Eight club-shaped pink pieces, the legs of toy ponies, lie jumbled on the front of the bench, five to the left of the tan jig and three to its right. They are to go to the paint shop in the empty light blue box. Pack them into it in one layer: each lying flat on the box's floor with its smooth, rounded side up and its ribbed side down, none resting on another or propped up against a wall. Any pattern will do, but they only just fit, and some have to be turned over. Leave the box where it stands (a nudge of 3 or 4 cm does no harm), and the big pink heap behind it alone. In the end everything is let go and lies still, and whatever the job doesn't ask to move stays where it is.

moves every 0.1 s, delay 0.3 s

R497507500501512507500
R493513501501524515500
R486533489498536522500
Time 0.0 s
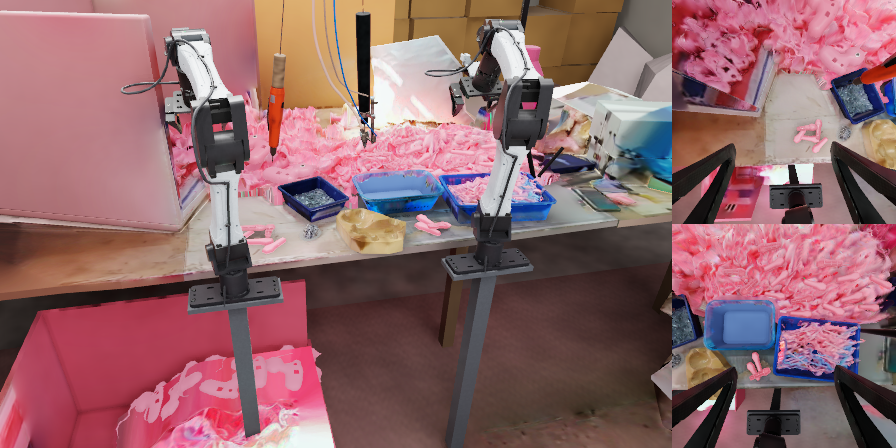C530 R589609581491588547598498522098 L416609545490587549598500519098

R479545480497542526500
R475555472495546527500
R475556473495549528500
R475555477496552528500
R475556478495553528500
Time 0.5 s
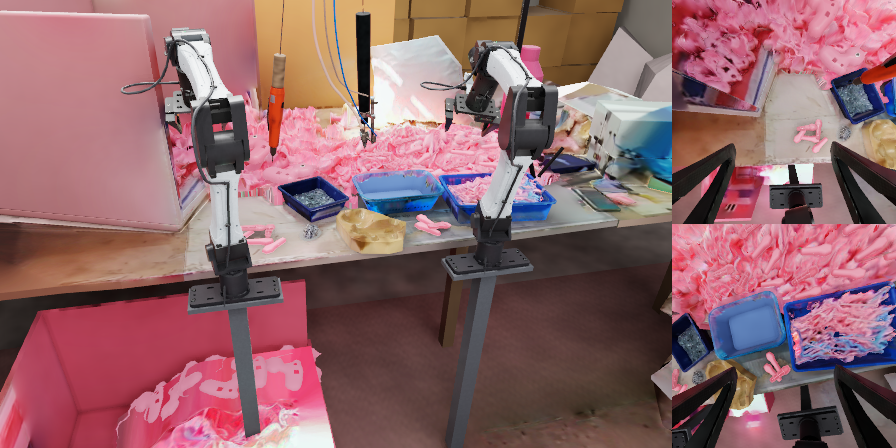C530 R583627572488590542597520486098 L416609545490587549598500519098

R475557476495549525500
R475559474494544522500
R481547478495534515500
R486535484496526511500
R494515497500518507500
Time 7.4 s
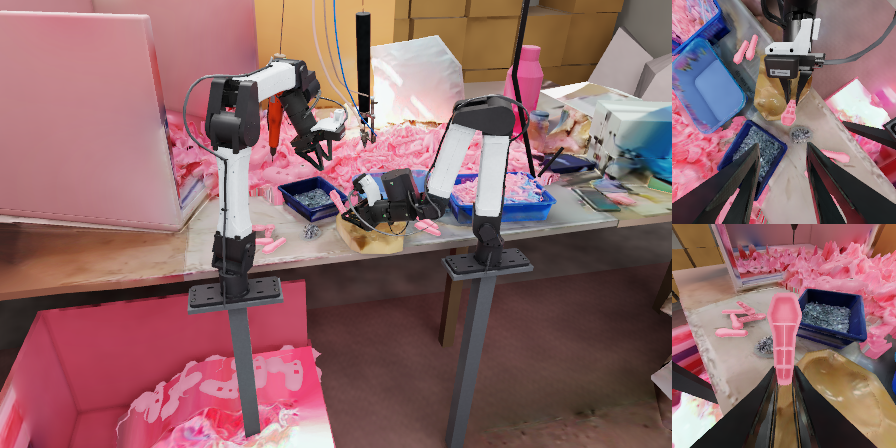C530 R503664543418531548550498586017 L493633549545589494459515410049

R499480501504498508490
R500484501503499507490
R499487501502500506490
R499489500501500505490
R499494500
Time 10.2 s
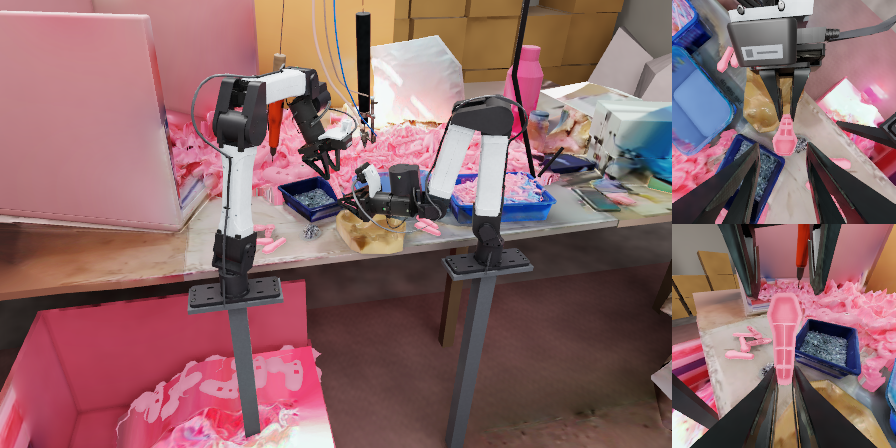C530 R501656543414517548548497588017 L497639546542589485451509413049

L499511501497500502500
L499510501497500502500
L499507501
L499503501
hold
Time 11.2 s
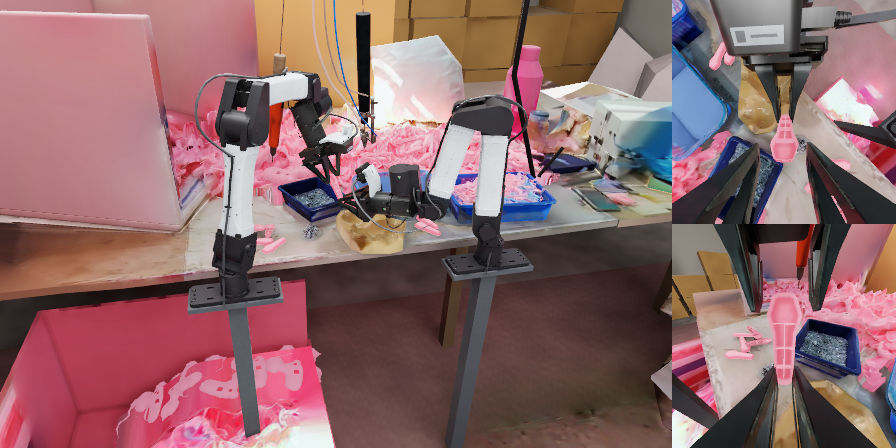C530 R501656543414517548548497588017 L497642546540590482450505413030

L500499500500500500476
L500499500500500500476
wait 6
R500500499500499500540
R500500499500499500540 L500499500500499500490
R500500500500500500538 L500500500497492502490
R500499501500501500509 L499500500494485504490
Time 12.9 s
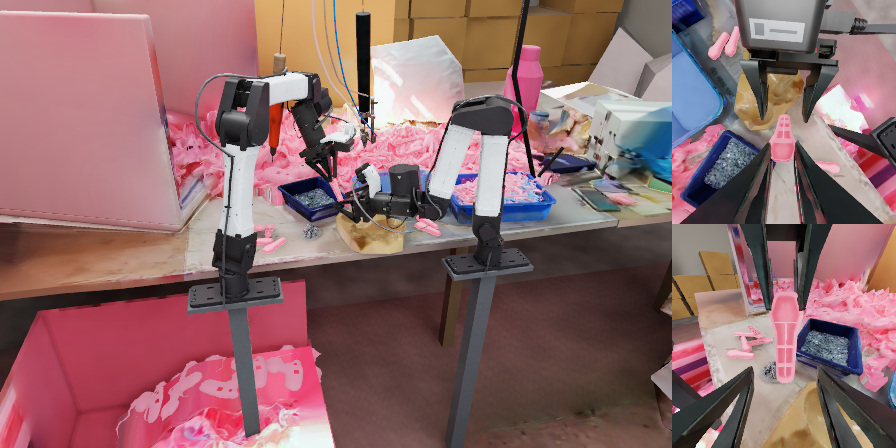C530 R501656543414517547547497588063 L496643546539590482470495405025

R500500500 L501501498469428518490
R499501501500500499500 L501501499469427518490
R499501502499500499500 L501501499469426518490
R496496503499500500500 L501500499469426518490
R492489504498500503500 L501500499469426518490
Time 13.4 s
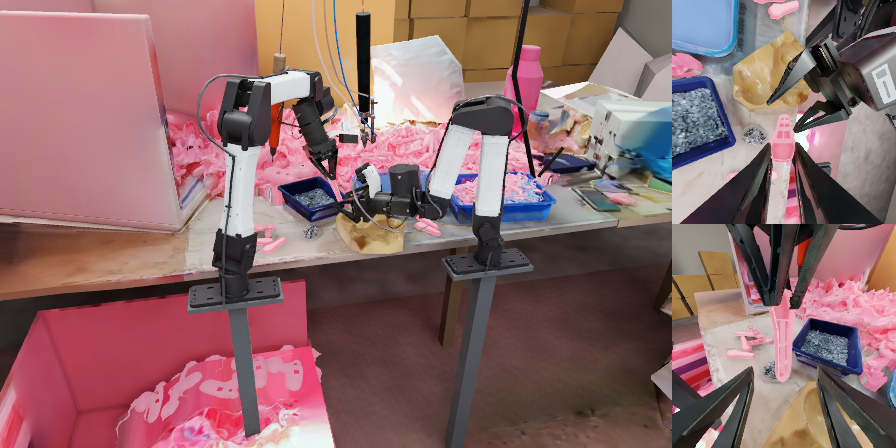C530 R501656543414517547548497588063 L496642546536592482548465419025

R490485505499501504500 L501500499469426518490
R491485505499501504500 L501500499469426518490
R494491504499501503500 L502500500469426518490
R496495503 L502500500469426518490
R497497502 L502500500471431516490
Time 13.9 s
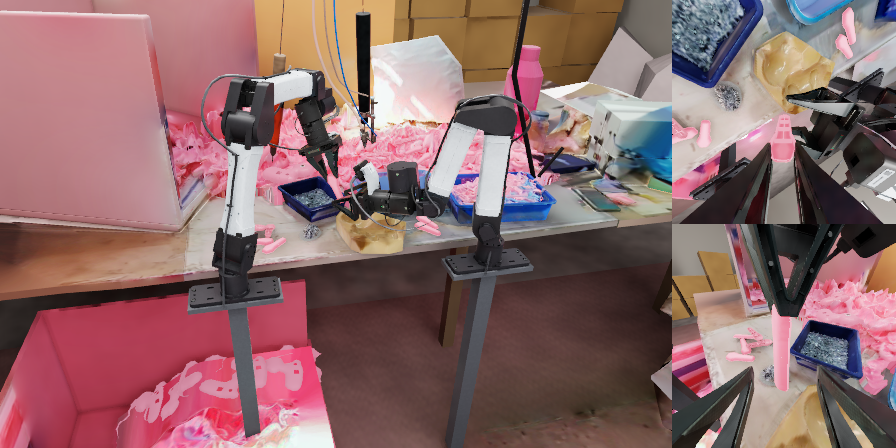C530 R500654543414517548548498588064 L495643546533592478594466499025

R497497502 L501500499472436515490
R497497502 L501499499478450512490
R497497502 L500500500483461509490
R498499502 L499500501489475506490
L499500500492484503490
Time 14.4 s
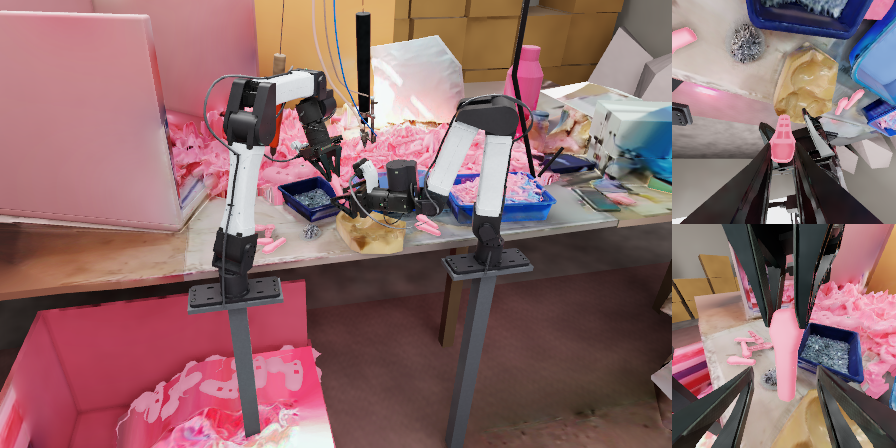C530 R499653544414516548548499588064 L496643545533591475569495572025

L499500500495490502490
L499500500496494501490
L498501500497495501490
L498501500498496500490
L498501500498497500490
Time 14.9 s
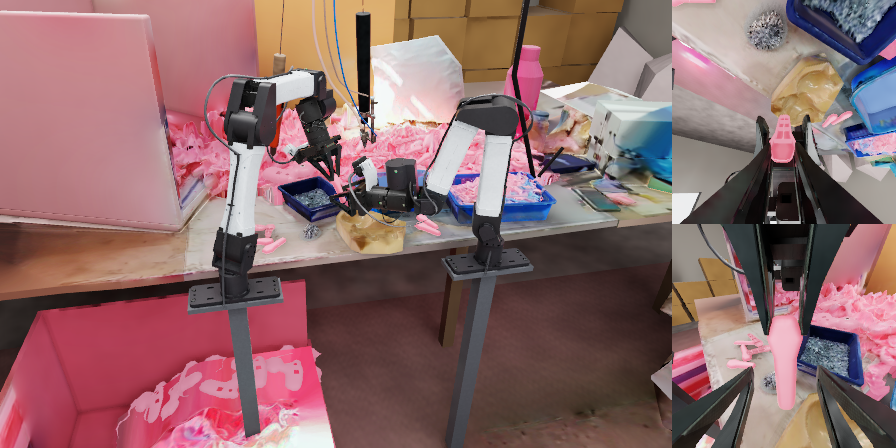C530 R499652544414515548549500587064 L496642545534591474554504584025

hold
hold
L500501498
L500501498
L499501498
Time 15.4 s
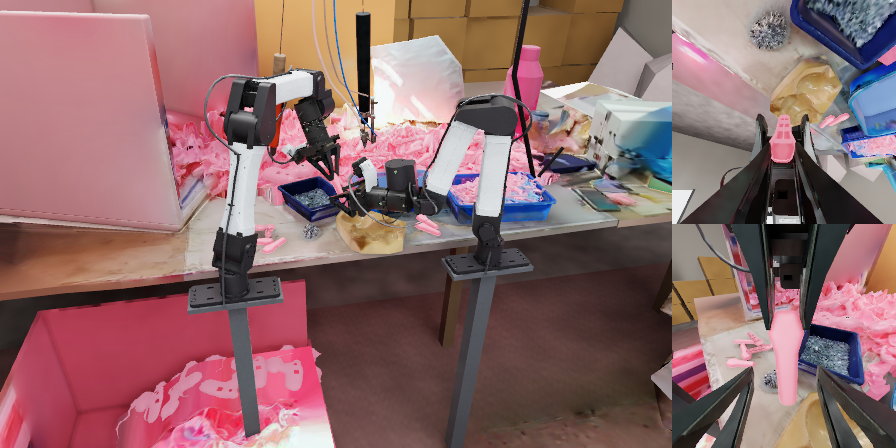C530 R499653544414516548549500587064 L496642546535590474551505586025

L499502498
L500501499
hold
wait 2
R501498499
R503498498
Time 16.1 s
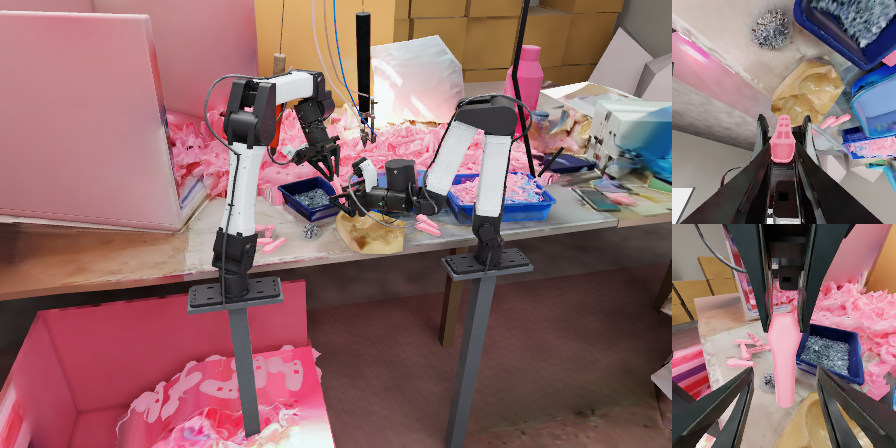C530 R499653544414516548549500587064 L496643545534590473551506586025

R504497497500500501500
R506496496
R506496496
R506497496
R506501497
R506503497
R506503497
R506502496
R504501498
R502499499
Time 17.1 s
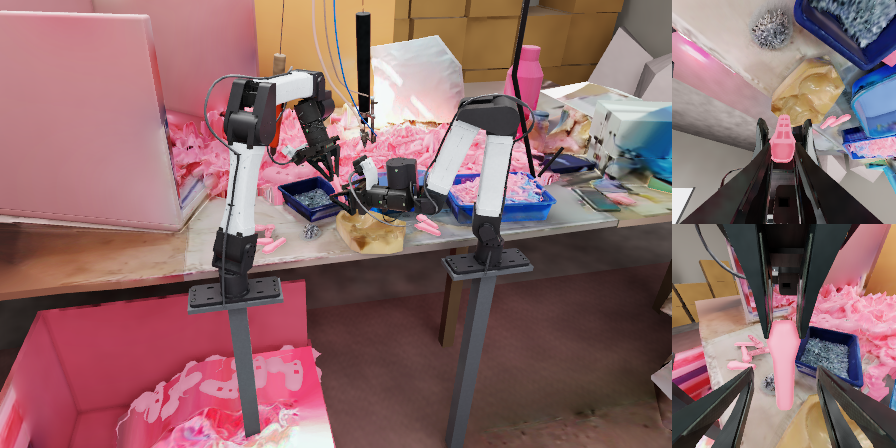C530 R499652544414515548549500587064 L496643545534590473551506586025

hold
R501502500
R501502499
hold
hold
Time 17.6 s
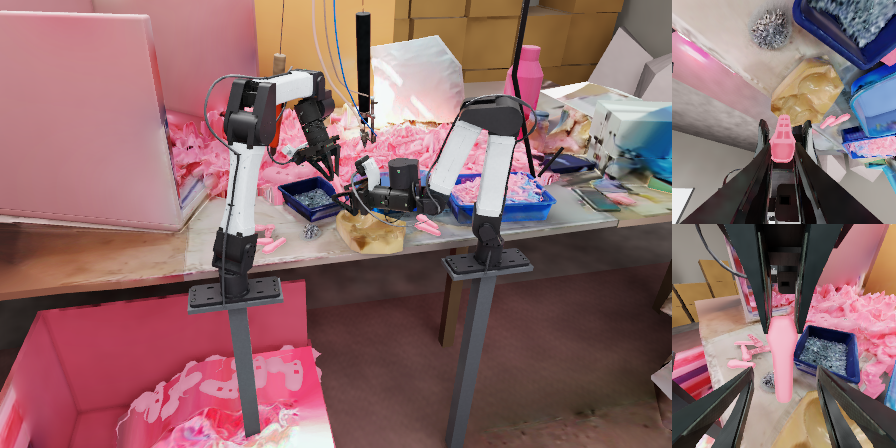C530 R500651544414514549549500587064 L496643545535590474551506586025

hold
R500500500500500500460
R500500500500500500460
R500500500500500500460
R500500500500500500475
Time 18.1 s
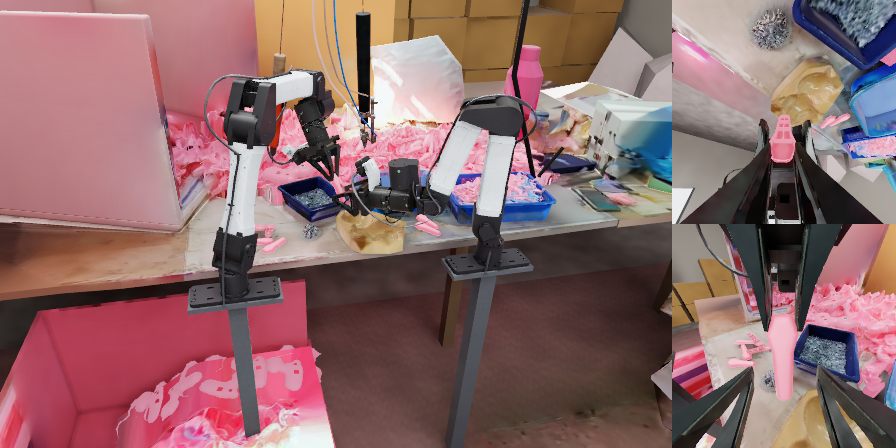C530 R501652544414515549549500587045 L496643545535590474551506586025

R500500500500500500480
R500500500500500500480
R500500500500500500480
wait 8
L499500500500500500523
L499500500500500500522
R500504500500499498490 L500497507504499499520
R500507499501498496490 L500493515509497498500
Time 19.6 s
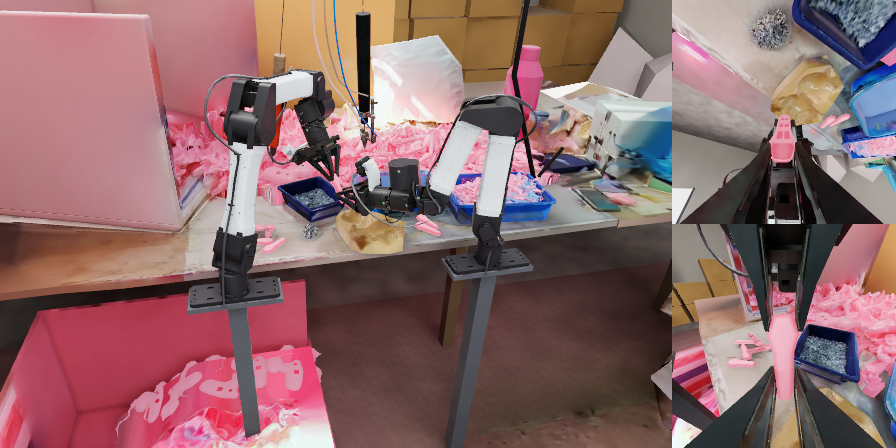C530 R501652544414515549549500587021 L496643546535590474551505586027

R506525496505494483490 L493486532523491496500
R511542492509489471490 L485478548536485494500
R530541502517483460490 L461494527540477496500
R547534515523478453490 L443510503540471497500
R561518530525475454490 L431532490528466498500
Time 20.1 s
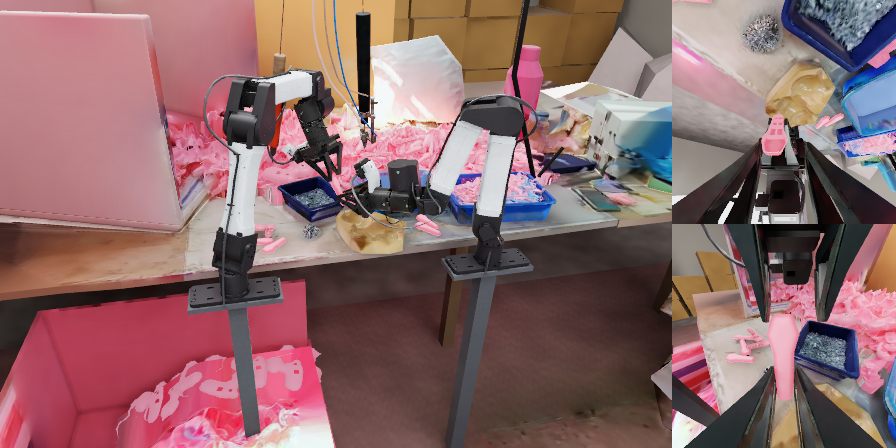C530 R502656543414522547546493588021 L495642550537592486547495588046

R563514532524470455490 L429539500521463497500
R565521535516468457490 L426538523510459496500
R566524535509468462490 L422539529501458496500
R575534530493474465490 L435528529499466496500
R579540525480481467490 L451522520498475496500
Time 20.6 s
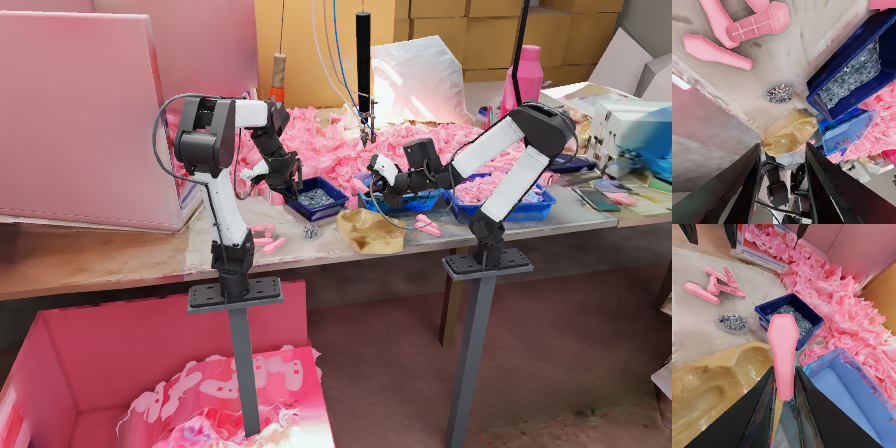C530 R525657562426549547521450584021 L467656541534591522508474596046

R564528534472486467490 L476512512501487497500
R547513545469489467490 L492505508503494497500
R525501546475490474490 L499501505504497498500
R518501538480492479490 L500500504503498498500
R516508508483495486490 L500500504503498499500
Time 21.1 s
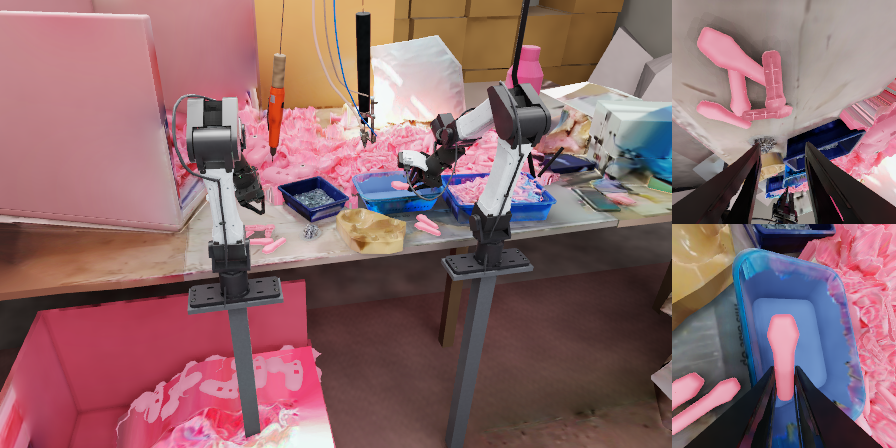C530 R555665589452583529492463593021 L447665548528592527475480595046

R514511492486497491490 L499500504503498499500
R510511483489497495490 L499500503503499499500
R506508486492498498490 L499499502
R504506492494498499490 L500498502
R503505493495498500490 L500497501
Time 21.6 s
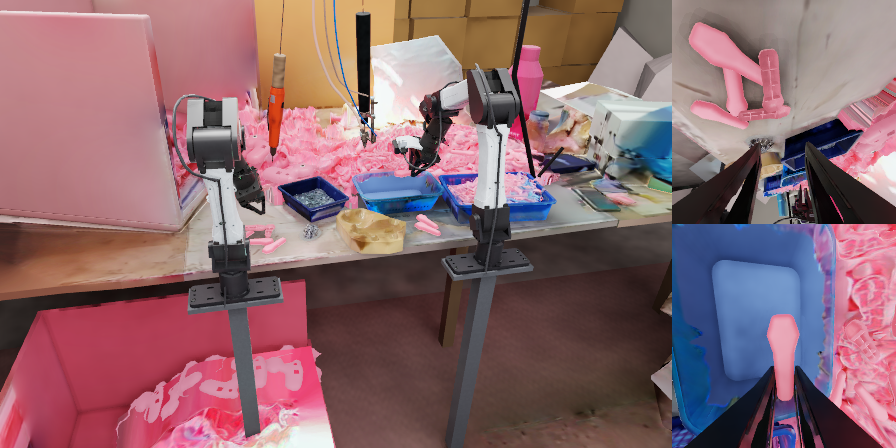C530 R557664601466592517482476595021 L448666548529592528474479594046

R502504495495499500490 L500497500
R501503497497499501490
hold
R498499500
R497498501
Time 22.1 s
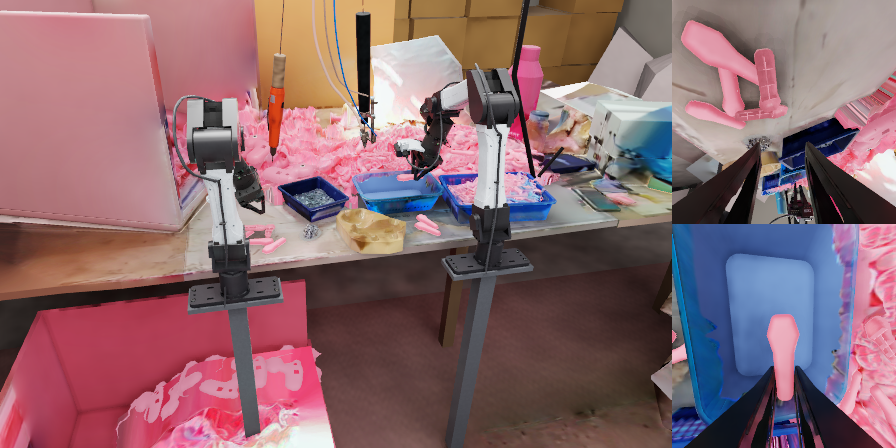C530 R559665598468594511480482596021 L447665549529591530473477594046

R497499501
R498499501
hold
hold
hold
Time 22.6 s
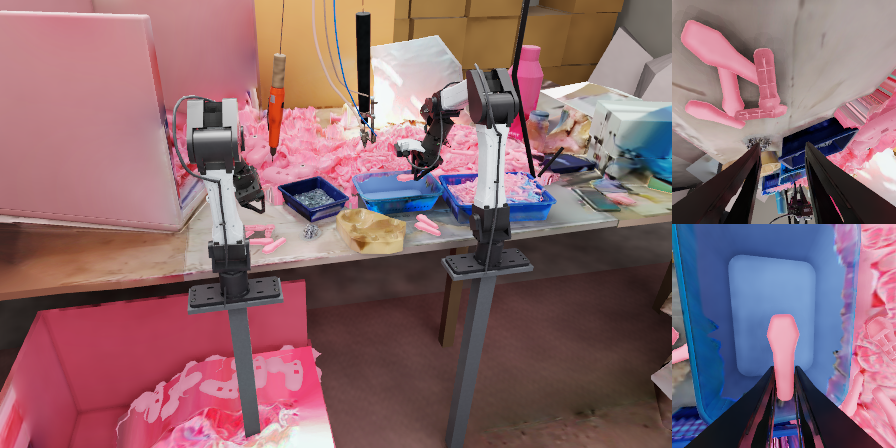C530 R559665598467594511480482596021 L447665549529591530473477594046

hold
R501506499498500499490 L485505492495501505488
R502511498496500499490 L470508485491502510488
R504523496493500498490 L460509486490501511493
R505530495491500497490 L458508492490500511500
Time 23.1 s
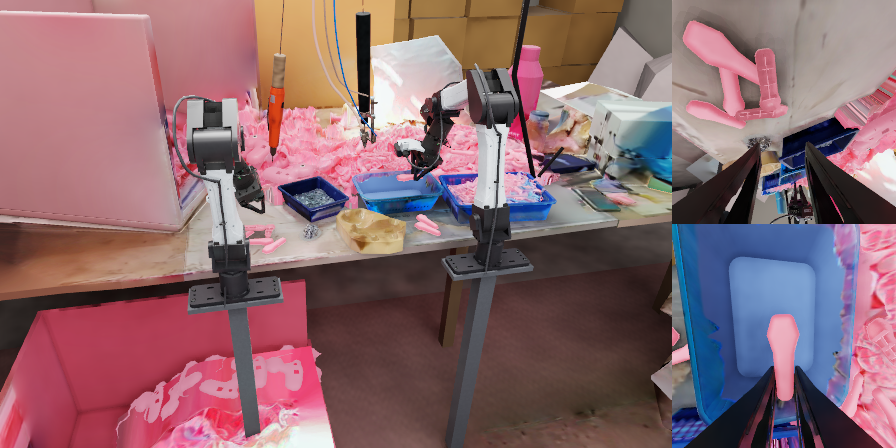C530 R558665598466594511480482596021 L447665548529591530473478594044

R506533495490500497490 L471504498494501508500
R505532494491500497490 L484501500497502506500
R505525495493500498490 L493499500498502504500
R503519495495500498490 L496499502499502503500
R503513496496500498490 L496499503499501503500
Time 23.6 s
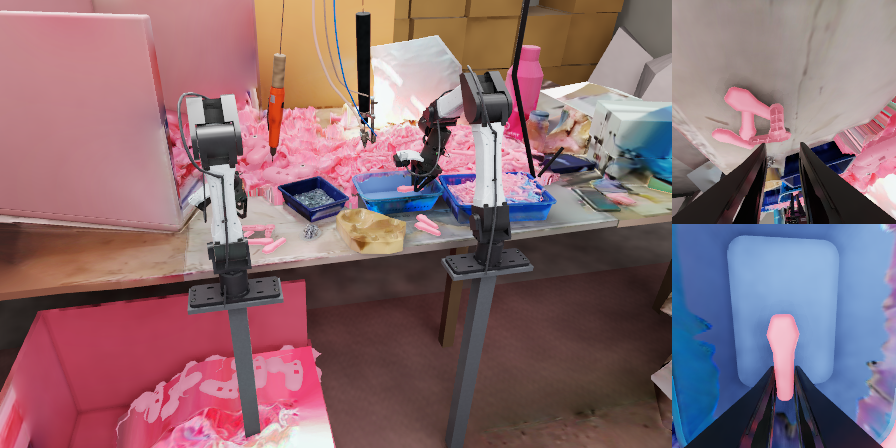C530 R560677596469595499480495598021 L435668545521595522472484595035

R502511496497499499490 L496498504
R502507496 L496499504
R502504497 L498500502
R502502498
R502502498
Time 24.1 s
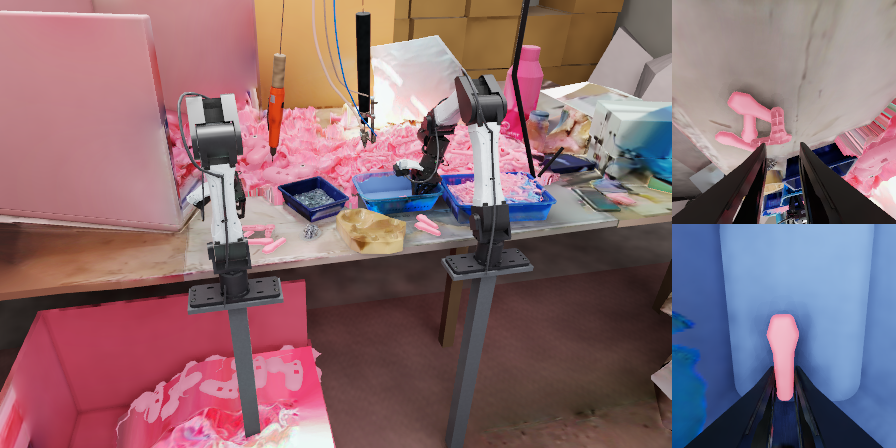C530 R560682595470595494480500598021 L434667545519596521474484595035

R502502498
R501502498
R501502497
R501502497
R501502497
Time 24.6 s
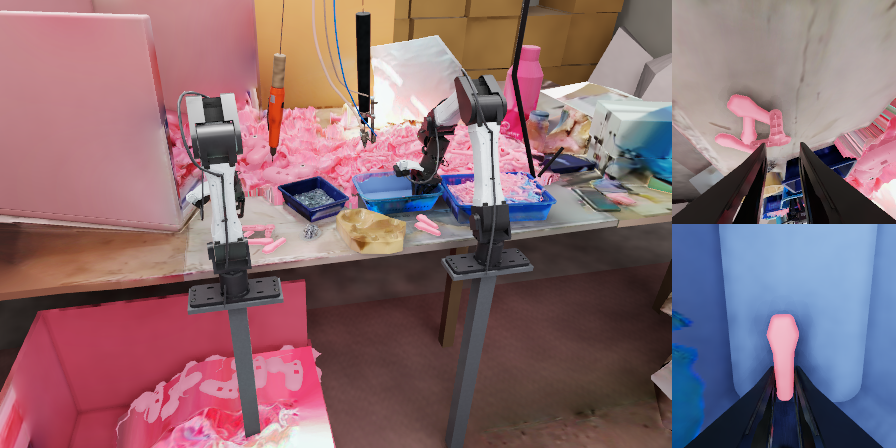C530 R560682595470595494479500598021 L433668545518596520474485595035

R501502497
R501502497
R501501498
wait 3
R500500500499500499514 L499506499498500499500
R500500500499500499505 L498512497495500498500
L497522496491500497500
R500498501501500499495 L496527495488499496500
R500490503503500500500 L496526497489499496500
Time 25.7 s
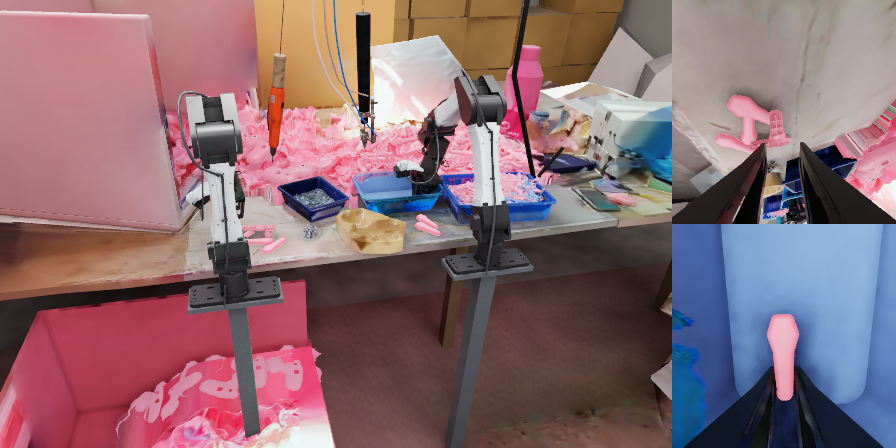C530 R561683595471595493479501598029 L433669545519597518474487596035

R499483506505501501500 L497522499490499497500
R500468508509504501500 L499514500494500498500
R501454510512507500500 L499509501496500498500
R505444497511516498500 L499504500
R509444483507525495500 L499502500
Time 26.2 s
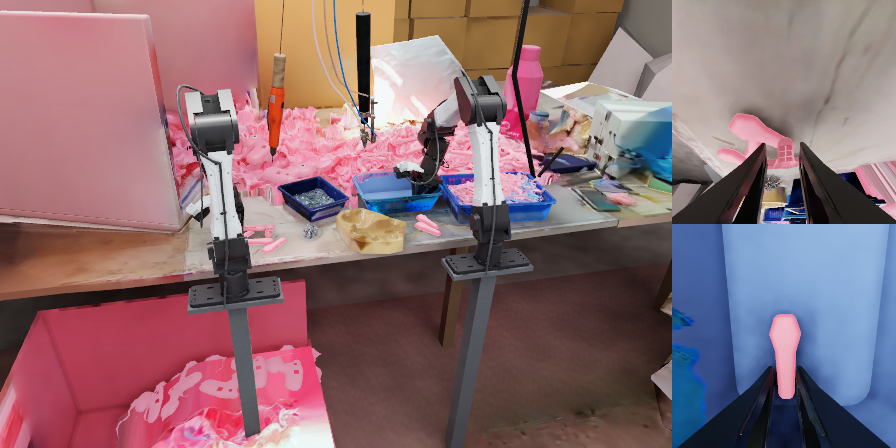C530 R561682595471595493479501598025 L433679543523597503473504596035

R510454461502536494500 L500501498
R510465448499544494500 L500501498
R509485435499551497500 L500501498
R511499432501557501500 L499501497
R514515428504555505500 L500501497
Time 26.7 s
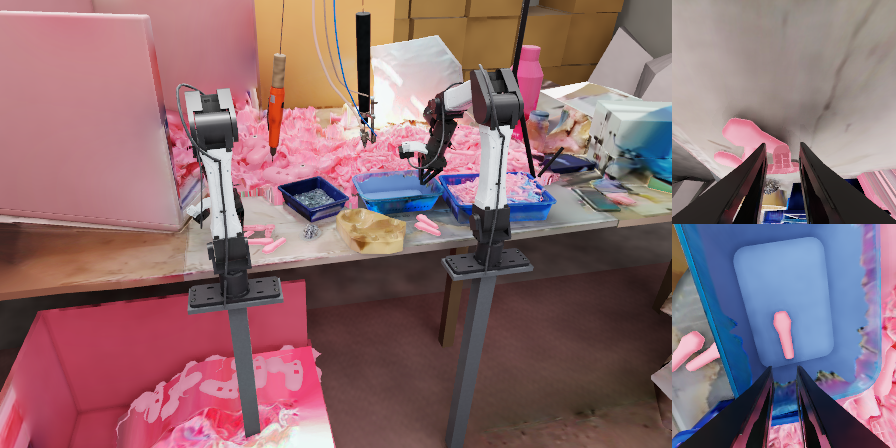C530 R563664589475596510502491600025 L432680544523597502474505596035

R514523431507552509500 L501501498
R508519450510540510500 L501501498
R502513469510530511500 L501501498
R498503493509520509500 L501501498
R497499504507514506500 L501501498
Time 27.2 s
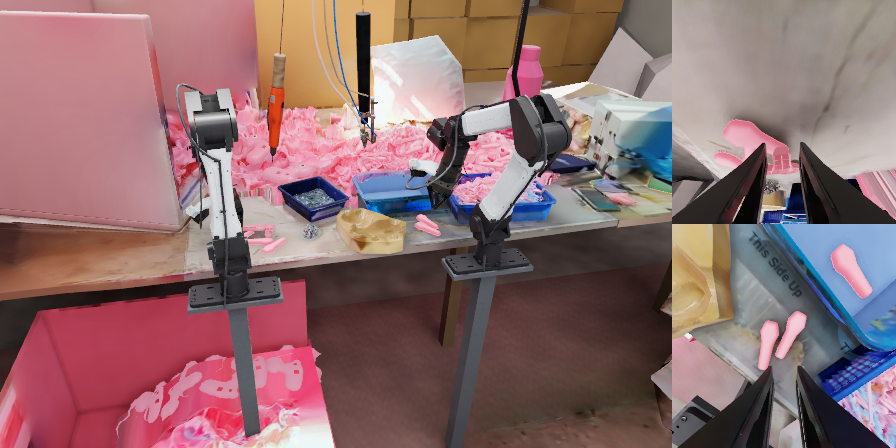C530 R569670551484596521558492581025 L432680544523597502473505596035

R497496510506509504500 L501501498
R496495511506505503500 L501501498
R496496510505503503500 L501501498
R496496510505503503500 L501501498
R497496508504502502500 L501501498
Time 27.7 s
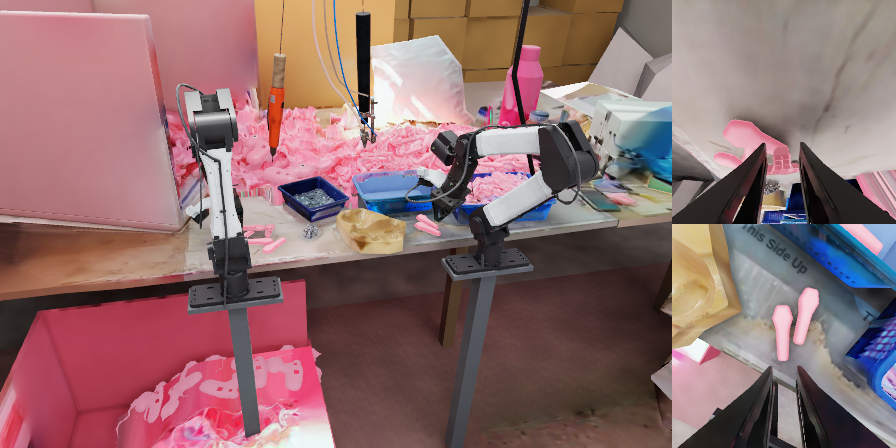C530 R569671547482594527569493572025 L432680544523597502473505596035

R498498505503501502500 L501501498
R499499503
hold
hold
hold
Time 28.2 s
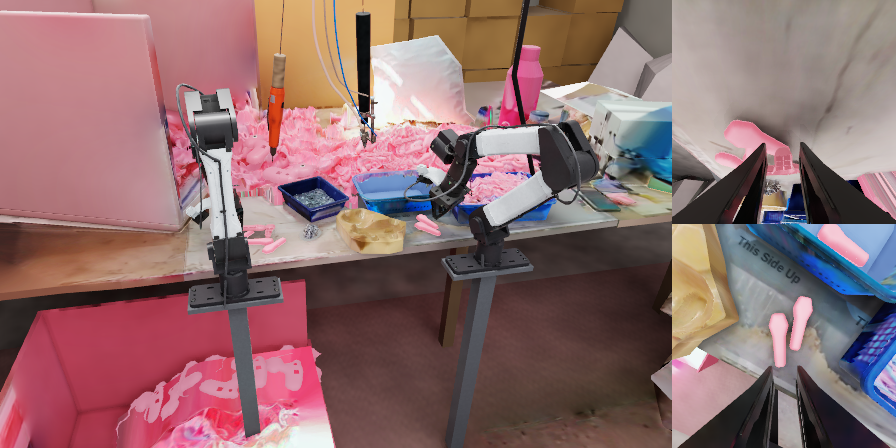C530 R568671549480593531571492570025 L432680543524597501473505596035

hold
R500505499496499497509 L500500500500500500466
R499510499492500495509 L500500501500500500466
R498518499485500491506 L500498501501500501484
R497521501481500488500 L500497501502500501484
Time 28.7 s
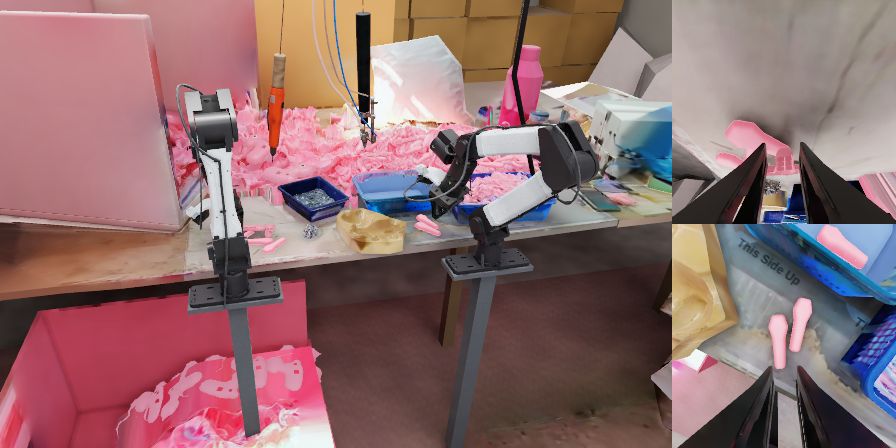C530 R568671549480593531571492570028 L432680543524597501473505596017

R495517504484500489500 L500486501506500502484
R495514504487500491500 L499475502511500504490
R497509503491501494500 L499468503515500505490
R498507502492501495500 L498466505516500506490
R499503501495501497500 L498478504510500504490
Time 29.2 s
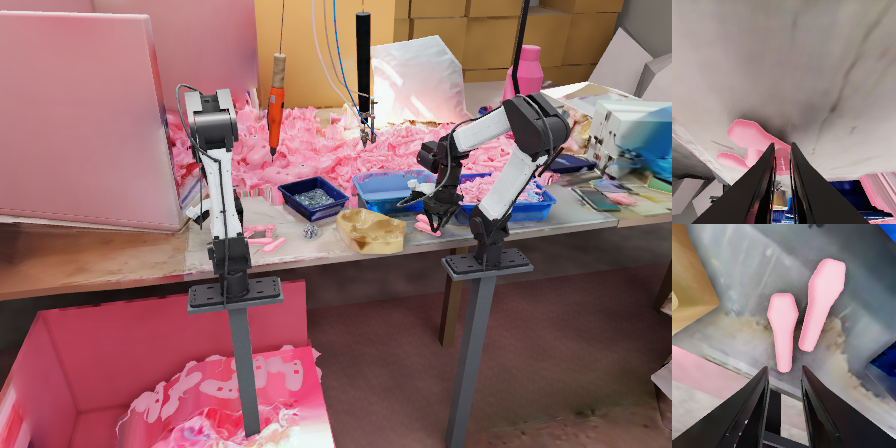C530 R568681547495600507570498571034 L433680543524597502473504596017

R500500500497501498500 L499489503505500502490
R500497501 L499496502
R500497501 L499497502
R500497500 L499497503
R500497500 L499497503
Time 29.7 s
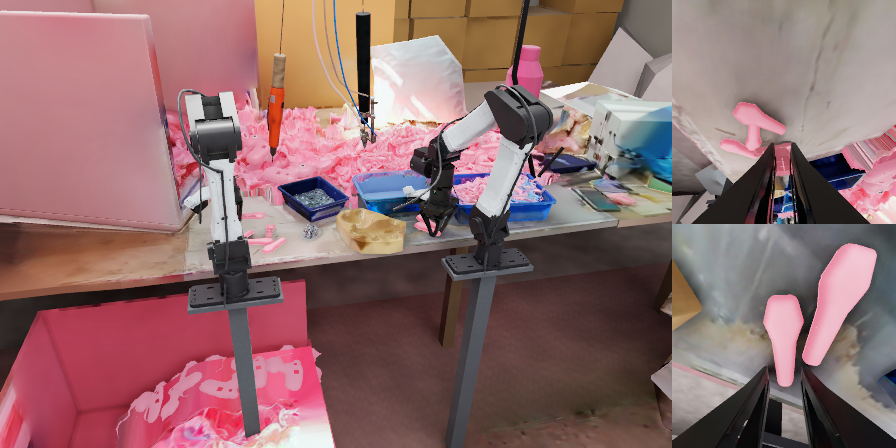C530 R568684548500600500570500571034 L432671543520597515473491596017

R500497500 L499497503
R500497500 L499497503
R501498499 L499497503
R501499498 L499497503
R501500498 L499498502
L499499502
hold
